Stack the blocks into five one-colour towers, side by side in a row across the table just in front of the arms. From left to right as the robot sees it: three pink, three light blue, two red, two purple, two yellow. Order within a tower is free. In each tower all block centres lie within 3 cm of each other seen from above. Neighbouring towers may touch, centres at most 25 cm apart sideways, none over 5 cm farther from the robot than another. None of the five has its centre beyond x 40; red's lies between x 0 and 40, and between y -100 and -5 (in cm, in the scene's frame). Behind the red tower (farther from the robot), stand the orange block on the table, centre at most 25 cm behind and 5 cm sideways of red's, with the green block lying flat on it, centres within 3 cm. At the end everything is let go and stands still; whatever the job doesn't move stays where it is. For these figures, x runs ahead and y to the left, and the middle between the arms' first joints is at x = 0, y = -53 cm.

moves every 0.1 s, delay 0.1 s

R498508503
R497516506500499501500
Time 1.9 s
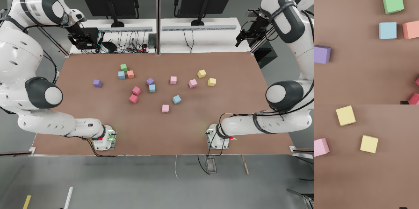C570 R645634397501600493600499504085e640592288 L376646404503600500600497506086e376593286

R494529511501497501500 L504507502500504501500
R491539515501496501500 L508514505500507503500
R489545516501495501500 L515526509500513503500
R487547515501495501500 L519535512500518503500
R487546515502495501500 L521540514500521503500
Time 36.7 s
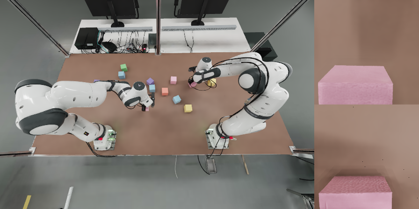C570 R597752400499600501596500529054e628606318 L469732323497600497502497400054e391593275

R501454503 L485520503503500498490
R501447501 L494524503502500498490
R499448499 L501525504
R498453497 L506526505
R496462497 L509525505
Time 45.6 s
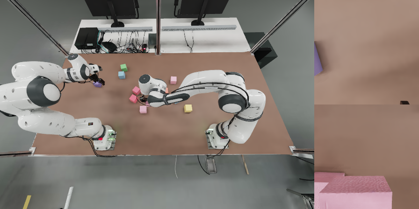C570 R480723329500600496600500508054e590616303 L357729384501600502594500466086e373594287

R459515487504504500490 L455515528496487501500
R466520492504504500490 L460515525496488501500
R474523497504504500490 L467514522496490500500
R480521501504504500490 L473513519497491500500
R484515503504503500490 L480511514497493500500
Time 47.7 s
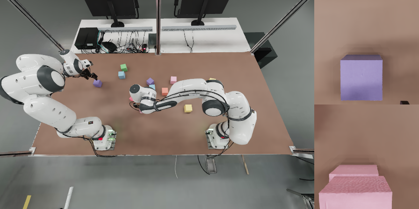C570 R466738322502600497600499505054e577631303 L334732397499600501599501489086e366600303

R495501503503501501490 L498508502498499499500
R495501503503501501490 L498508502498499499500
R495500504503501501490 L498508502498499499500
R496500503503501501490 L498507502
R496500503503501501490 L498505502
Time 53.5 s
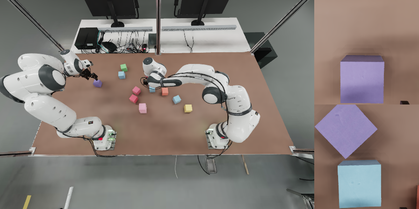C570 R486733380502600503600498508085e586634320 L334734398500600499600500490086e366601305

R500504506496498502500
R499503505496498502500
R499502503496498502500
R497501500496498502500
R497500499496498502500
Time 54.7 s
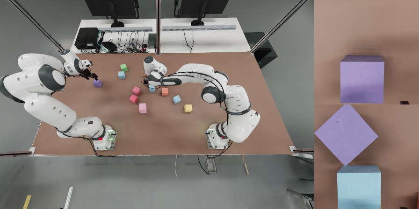C570 R486734383501600502599499510085e586636321 L334734398500600499600500490086e366601305

hold
R501500498
R501499497
R501499498
hold
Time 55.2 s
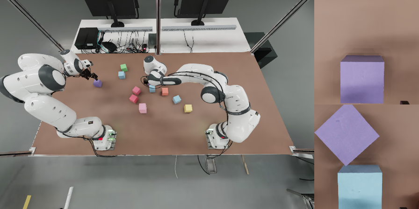C570 R486734382500600500599500510085e585637321 L334734398500600499600500490086e366601305

hold
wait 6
R498510503
R495520506
R495533507501501500500
R494542508
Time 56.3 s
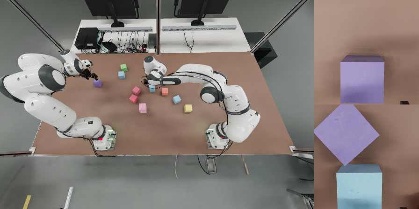C570 R486736382501600499599499510085e585639322 L334734398500600500600500490086e366601305

R494545507
R494545506
R494536505
R494527505503500501500
R495514506503500501460
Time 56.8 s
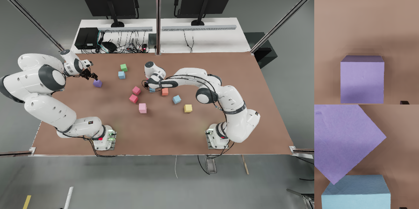C570 R486752383501600497600499509085e582647324 L334734398500600500600500490086e366601305

R495505506504500501460
R496500506504500500460
R496498505504499500460
R497499504503499500460
R498500503503499500460
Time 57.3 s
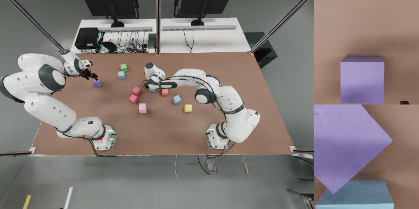C570 R485755384500600497600500509053e582650325 L334734398500600500600500490086e366601305

R498500503503499500460
R498501503503500500460
R498501503503500500490
R498501503503500500490
R498501503503500500490
R498501503503500500490
R498493503503500500490
R499486502
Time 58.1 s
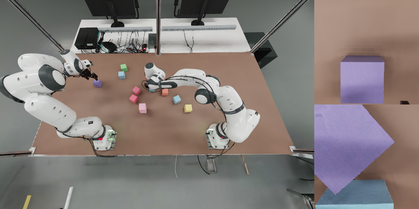C570 R485755384500600498600500509053e582649324 L334734398500600500600500490086e366601305

R501465502
R502445502
R505428500
R507418497
R507438494
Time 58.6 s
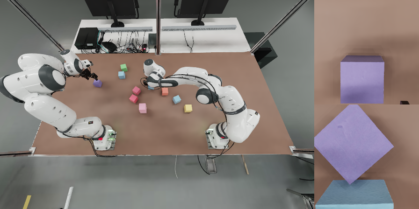C570 R483742386499600501600501509053e582645323 L334734398500600500600500490086e366601305

R506463491
R506486490497500498490
R505500490497500499490
R505502491497500499490
R504502492
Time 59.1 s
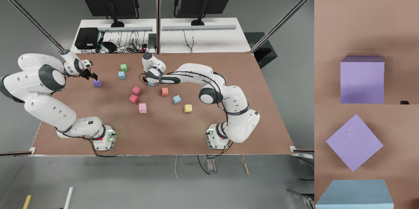C570 R484729386500600502600500509053e584639321 L334734398500600499600500490086e366601305

R504501493
R504500493
R504500493
R504500493
R504500493
R504500493
R504500494
R503499496
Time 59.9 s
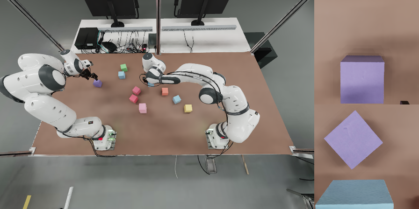C570 R484730385500600501600500509053e584639321 L334734398500600499600500490086e366601305

R503498497
R503497498
R503497499
R503496499
R503496499
R503496499
R503496499
R503496499
R503496499
R503497499
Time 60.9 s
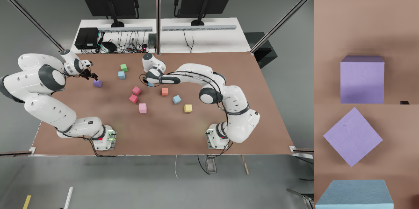C570 R484730385500600500600500509053e584639321 L334734398500600500600500490086e366601305

R502498499
R502499498
R501500499
hold
hold
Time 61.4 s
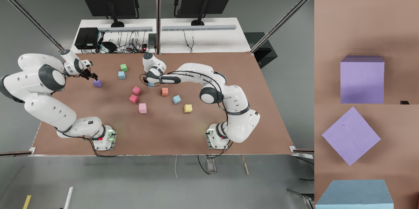C570 R485730384500600500600500509053e584638321 L334734398500600500600500490086e366601305

hold
R501499493500495500490 L500511504
R502497486500490500490 L500521508
R503496476500483500490 L500534509
R504494469501478500490 L501543509
R505493466502475501490 L501546508
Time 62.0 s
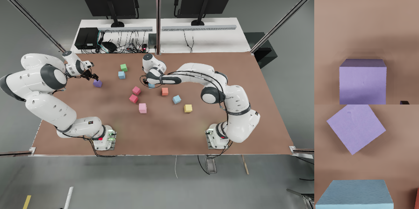C570 R485729380501600498598500520053e585636320 L334739399499600500599501490086e365603308

R507493465502473501490 L502545506
R509494466503472500490 L502536505
R510496467504472500490 L502528505
R509498469504472501490 L502515504500499498460
R509499469504472501490 L502506504500499498460
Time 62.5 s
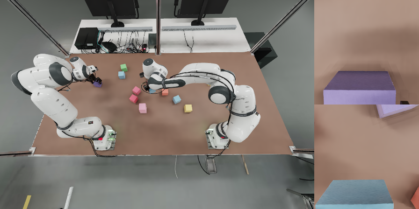C570 R487727364501600496585501552053e590626316 L334754399498600499599502489086e363609317

R508500470504472501490 L502500503501499498460
R508500471505472501490 L502498503501499498460
R507501471505472501490 L502498502501499498460
R506501471505472502490 L502498501501499498460
R505502471504472502490 L502491501501499498460
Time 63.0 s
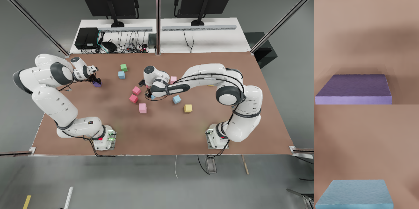C570 R490727349502600496562502579053e594618312 L333756400498600499599502489054e363610319

R505503472504472502490 L502485501500499498460
R504503476504474502490 L503470500
R503503479504476502490 L503456498
R501502483504479502490 L504447496
R500503485504480503490 L504441494
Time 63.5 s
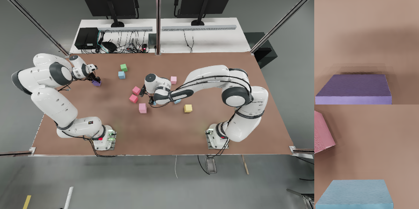C570 R493729335502600496532503595053e597614309 L333750402498600499599502489054e364608317

R499504486504481503490 L503440492
R499504486504481503490 L503441491
R499513484504481503490 L502458490
R498520483504480503490 L501474490
R497530489504484503490 L500488490
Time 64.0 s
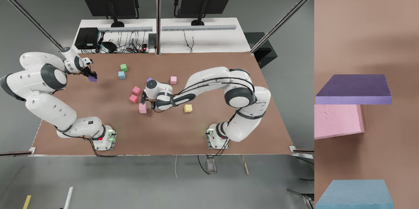C570 R495733326503600497509503600053e597612307 L334732403500600500599500489054e366602307

R495535495503489503490 L500495490
R491531501503494503490 L500497490
R487530505502497503490 L500497492
R485528507502498503490 L500496493
R484525508502499503490 L500496493
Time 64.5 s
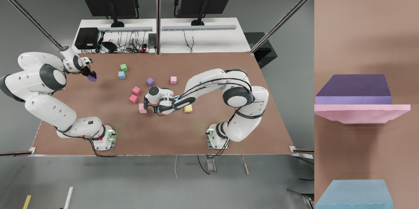C570 R498743322503600498497502600053e596614309 L334731402500600500599500489054e366601306

R484523507502499503490 L500496493
R483518507503500503490 L500496493
R483516507503500503490 L500496493
R483514507503500503490 L500496494
R483514507503500503490 L501496495
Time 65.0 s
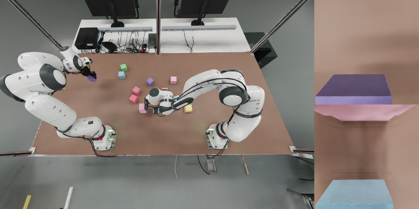C570 R499749322503600498496503600053e594617310 L334731402500600499599500489054e366601306

R483515508503501503490 L501496496
R483514508503501503490 L501498497
R483512508503501503490 L501499499
R482509507503501503490
R482507507503501503490
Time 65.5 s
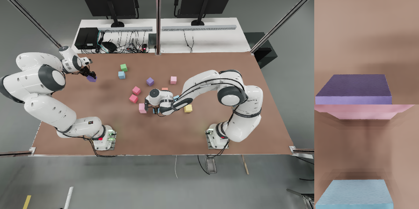C570 R499752322503600497496503600053e593618311 L334730400500600499599500489054e366601304

R482505507503501503490
R482505507503501503490
R482505508503501503490
R482505508503501502490
R482505508503501502490
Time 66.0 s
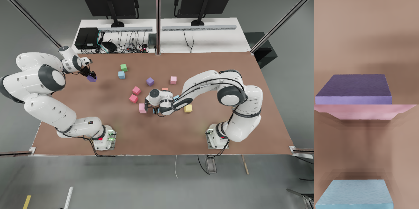C570 R499753322502600497495503600053e593618311 L334730400500600499599500490054e366600304

R483505508503501502490
R483505508503501502490
R483505508503501502490
R483505508503501502490
R483505508503501502490
R484505506503502502490
R487505504
R491504503
R495501502
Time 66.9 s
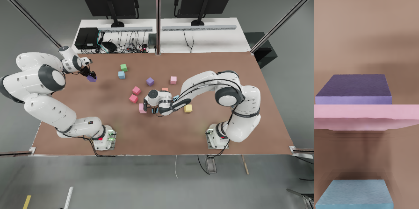C570 R495754324501600500496500600053e591620311 L334730400500600499599500490054e366600304

R497500503
R498499502
R498499502
R498499502
R498499502
R498499502
R498499502
R499499501 L499499502
hold
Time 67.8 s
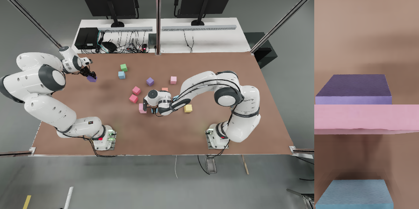C570 R494754324501600500497500600053e591621312 L334730400500600498599500490054e366601305

hold
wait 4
L509500497
L518499494
L531497489
L542496483
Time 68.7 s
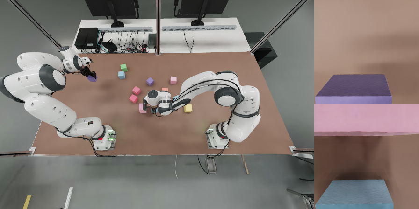C570 R494754324501600501497499600053e591621312 L336730401500600498599500490054e367600304

L548493477501499499490
L551490473
L550487470
L548486469
R500500500500500500533 L548486469
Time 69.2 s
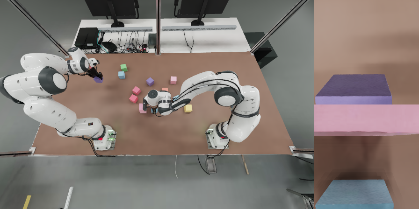C570 R494754324501600501497499600053e591621312 L352730397500600498600499490054e371598301

R500500500500500500533 L548487470502499500490
R500500500500500500533 L547489471
R500500500500500500526 L547490471
R500500500500500500514 L546490471501499500490
L545490471
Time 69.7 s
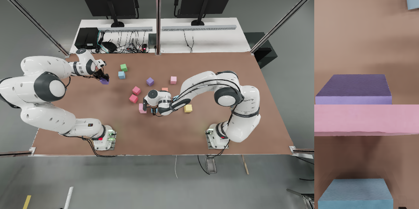C570 R494754324501600501497499600085e591621312 L371728391501600498600499491054e375595293

R500494500 L544490471
R500488500 L544490471501499501490
R500482500 L543490471
R503467501 L543491471501498501490
R506455501 L543491470
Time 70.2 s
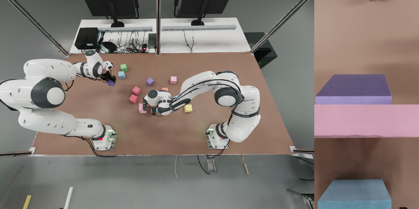C570 R493753325500600501497499600085e591620311 L389726385500600498600499492054e378594288

R510445501 L542492470
R525450505 L542492470
R538459508497500498500 L541492471
R549470511497500498500 L541492471
R557480512497500498500 L541492471501498500490
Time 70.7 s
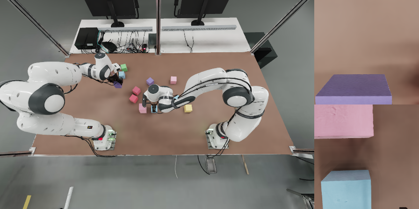C570 R495738329498600502499498600085e598613308 L407725379500600498600500493054e381593284

R559484512498500498500 L541493471
R557486511 L540493471
R555486511498500500500 L540493471
R555486511498501500500 L540494472
R554486511 L540494473
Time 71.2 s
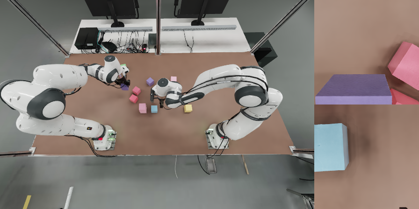C570 R513735337500600501501499600085e608605305 L424725373499600499600501494054e383593282

R554486512 L541494474500498499490
R553487511499501501500 L542494475
R552487511 L543494477
R552487512 L544496478
R552488512500501500500 L544498479499498499490
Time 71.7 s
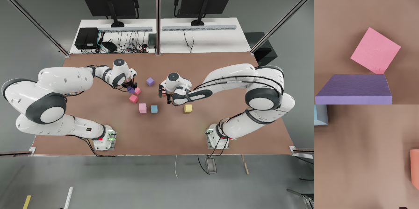C570 R529732345500600500504500600085e616599300 L441724365500600500600500494054e386593281

R552488512 L545500480
R551489513 L545502481498498500490
R551489514500501501500 L545504481
R551490515 L544504482
R551490515500501501500 L544505482
